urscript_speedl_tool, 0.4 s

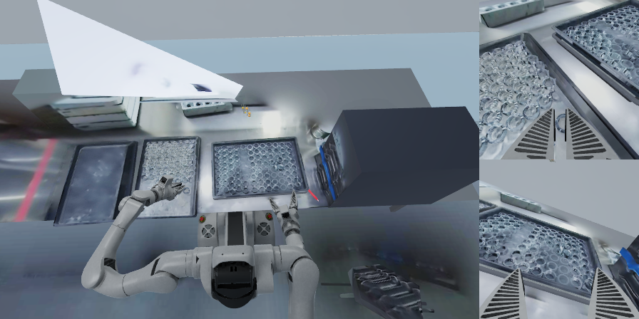R 216 1241 480, -6 42 91, 93 -31 20, 119. L -335 1315 571, 35 76 55, 85 -1 -53, 17. Camera 1401, 0 87 49, 100 0 0

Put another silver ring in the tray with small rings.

speedl(in_tool([0.000, 0.000, 0.000, 0.00, 0.00, 0.00]), a=5) # right
rq_move(2) # right
speedl(in_tool([0.167, 0.078, 0.100, 0.00, -0.02, 0.00]), a=5) # left
rq_move(215) # left
